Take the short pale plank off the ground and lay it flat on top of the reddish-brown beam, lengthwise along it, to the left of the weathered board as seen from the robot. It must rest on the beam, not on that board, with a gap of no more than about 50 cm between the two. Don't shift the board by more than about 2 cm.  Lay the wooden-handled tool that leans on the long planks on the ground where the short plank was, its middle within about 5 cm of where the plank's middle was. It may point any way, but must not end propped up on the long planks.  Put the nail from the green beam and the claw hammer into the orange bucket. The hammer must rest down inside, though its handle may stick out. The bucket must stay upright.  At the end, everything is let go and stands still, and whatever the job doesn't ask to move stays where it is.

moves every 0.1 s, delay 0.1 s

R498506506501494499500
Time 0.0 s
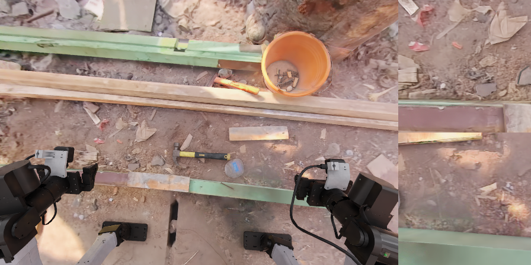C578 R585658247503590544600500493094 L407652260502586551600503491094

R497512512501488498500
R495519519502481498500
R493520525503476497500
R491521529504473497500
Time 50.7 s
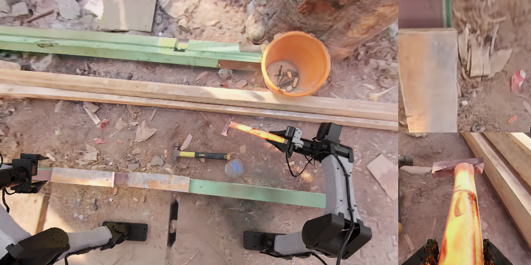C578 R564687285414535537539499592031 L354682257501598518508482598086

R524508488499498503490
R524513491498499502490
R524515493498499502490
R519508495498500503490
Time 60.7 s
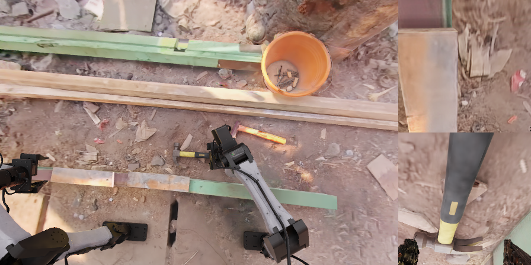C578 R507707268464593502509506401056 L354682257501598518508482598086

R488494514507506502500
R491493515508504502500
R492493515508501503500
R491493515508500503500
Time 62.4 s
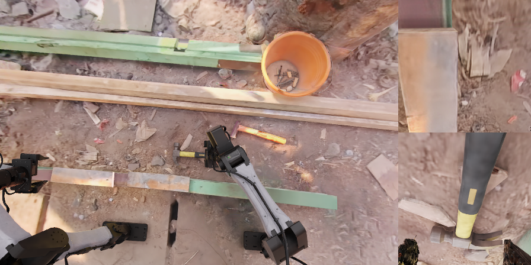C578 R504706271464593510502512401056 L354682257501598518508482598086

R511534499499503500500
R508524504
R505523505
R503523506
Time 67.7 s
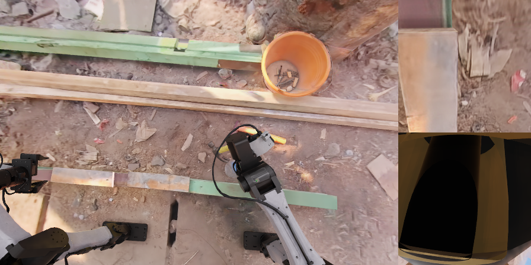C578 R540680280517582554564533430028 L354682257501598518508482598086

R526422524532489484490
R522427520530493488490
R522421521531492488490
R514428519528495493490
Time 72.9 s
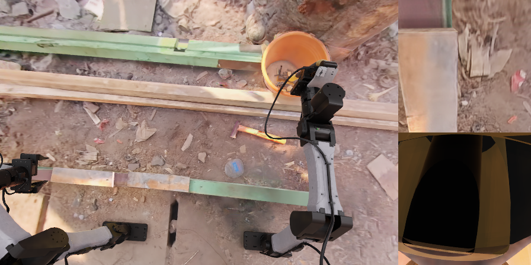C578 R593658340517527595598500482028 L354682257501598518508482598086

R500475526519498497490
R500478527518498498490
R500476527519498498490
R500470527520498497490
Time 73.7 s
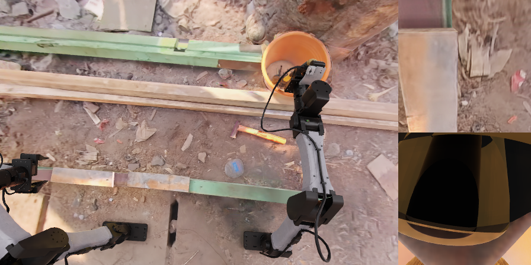C578 R594670348517528595598500482028 L354682257501598518508482598086

R499481519514498498490
R499484518513498498490
R499485517512498499490
R499487516511498499490
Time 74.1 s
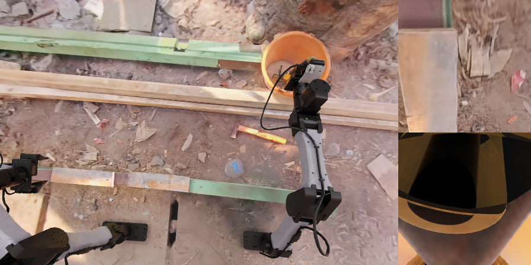C578 R594671351517525595598500483028 L354682257501598518508482598086

R499491516511498499490
R499494516510498499490
R499494515509498499490
R499494514509498499490
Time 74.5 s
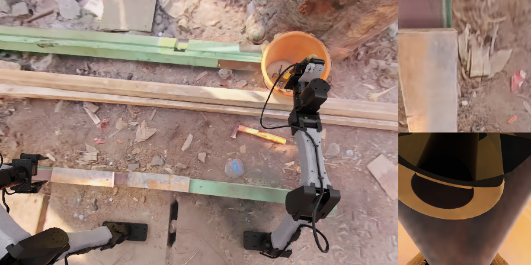C578 R595671352517523596599500483028 L354682257501598518508482598086

R499493512508498499490
R499493512508498499490
R499494512508498499490
R499494511508498499490
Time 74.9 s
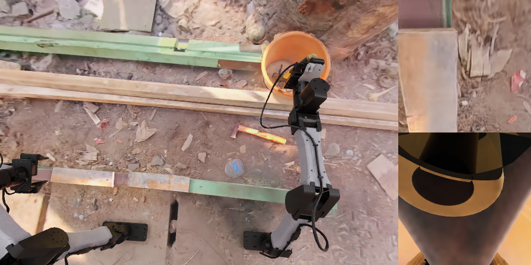C578 R595671353517523596599500483028 L354682257501598518508482598086

R498494510508498499490
R498494508507498499490
R498495506505499499490
R497496502
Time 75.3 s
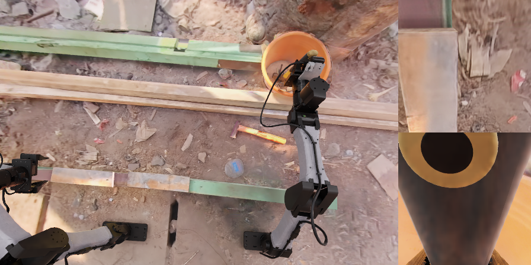C578 R595670355516517597599500484028 L354682257501598518508482598086

R497497499
R497497499
R498497499
R499497499
R499497498
R499497499
R499497499
R500498498
R501497498
R500498499
R500498499
R500498499
R500498499
R500498499500500500540
R500498499500500500540
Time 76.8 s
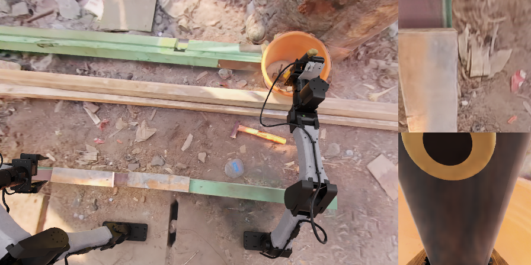C578 R595670356516516597599500484031 L354682257501598518508482598086

R499494489500500501534
R498492479
R497490470
R496487467
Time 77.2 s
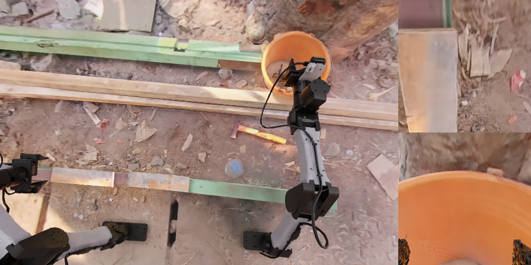C578 R594667353515515598599500485068 L354682257501598518508482598086

R496485468
R496487469498501500500
R494488467496500501500
R492487464494499501500
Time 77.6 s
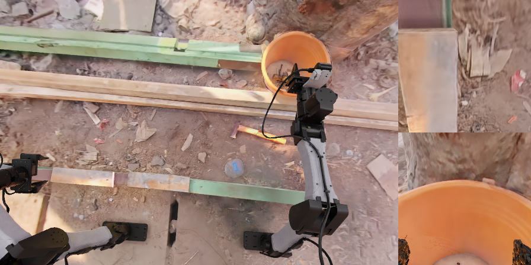C578 R593659343515513598599500485068 L354682257501598518508482598086

R488482459491498501500
R484479455489498501500
R482484454486497502500
R480494455482496502500
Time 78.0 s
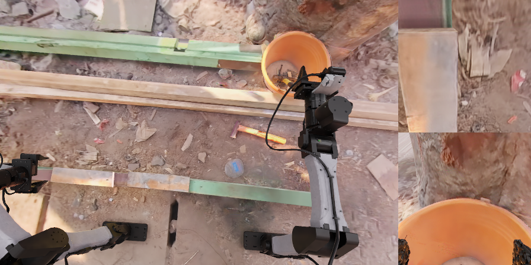C578 R590642332514510599599500486068 L354682257501598518508482598086

R485517470482497502500
R490532485483498501500
R494538495485499501500
R496537498487500501500
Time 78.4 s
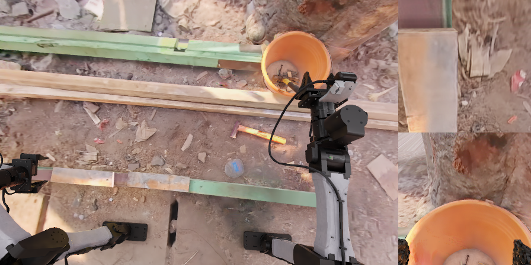C578 R586634323511515598599501489068 L354682257501598518508482598086

R496532499489500501500
R496530500490500501500
R497527500491500500500
R500523500493501500500
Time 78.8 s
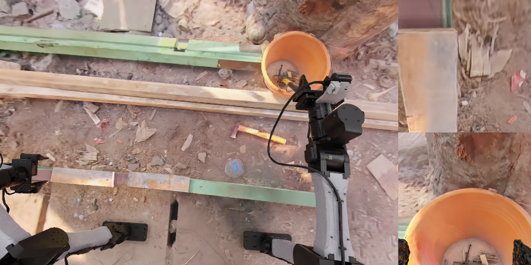C578 R585638322510521597599501490068 L354682257501598518508482598086

R501518501495501500500
R501513501497501500500
R501506502
R501503502
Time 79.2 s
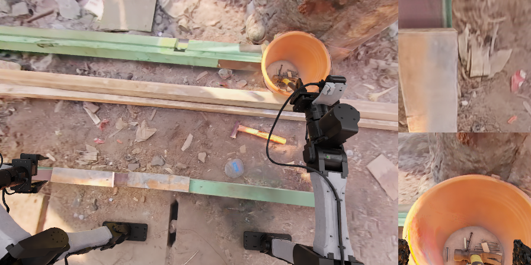C578 R585642322509525596600501490068 L354682257501598518508482598086

R502502502
R502502502
R502502502
R502501502
R501501502
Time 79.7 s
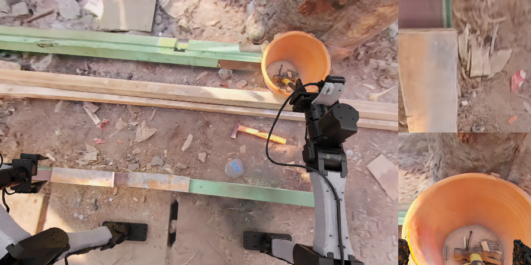C578 R585643322510526596599500490068 L354682257501598518508482598086

hold
R500497501
R500497500
R500497500
R500497500
R500497500
R500497500
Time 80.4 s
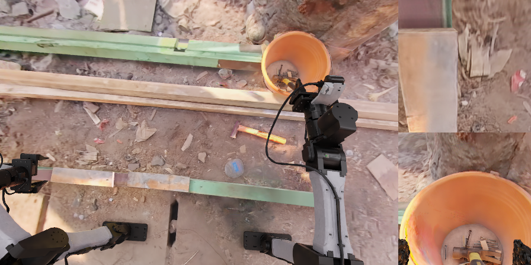C578 R585643322510526596599500489068 L354682257501598518508482598086

R500498500
hold
hold
hold
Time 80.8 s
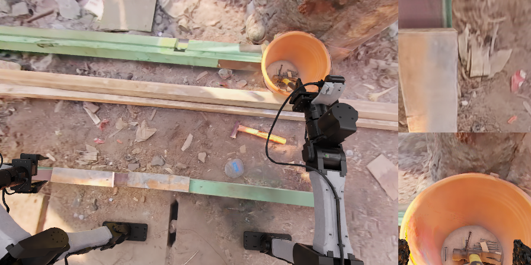C578 R585643322510526596599500489068 L354682257501598518508482598086

hold
hold
hold
hold
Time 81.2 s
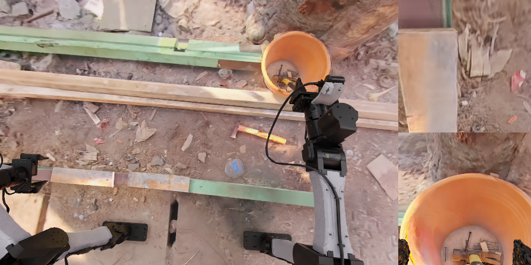C578 R585643322510526596599500489068 L354682257501598518508482598086

done
